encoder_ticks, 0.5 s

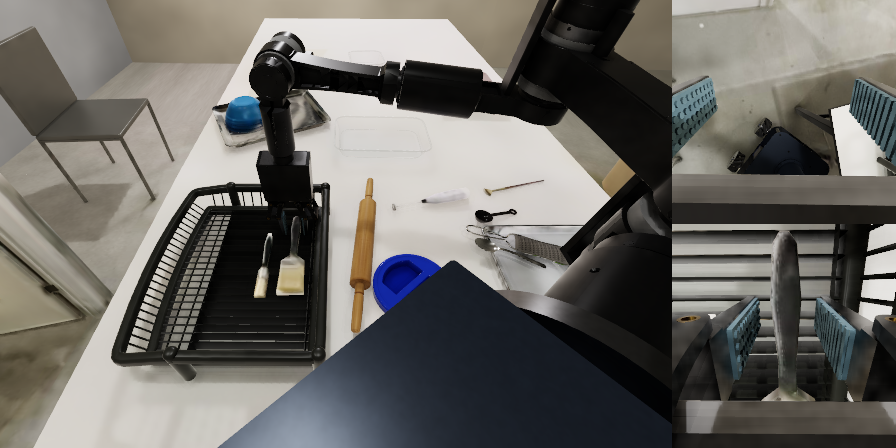R joints 4 57 -74 87 93 81, 538 -278 75, 8 -7 -99, -64 -77 0, 38. L joints -56 1 -107 78 -126 119, 357 495 339, 33 2 -94, 61 -77 20, 84. Torso joints 135. Base. Head -39 46. Camera 95 -37 606, 54 -44 -72, -63 -78 0
2097,2693,1201,3038,3101,2964,38,1407,2055,825,2935,620,3398,84,135,0,0,2048,1605,2571

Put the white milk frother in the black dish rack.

2115,2696,1205,3049,3116,2961,47,1407,2055,825,2935,620,3398,84,135,0,0,2048,1607,2571
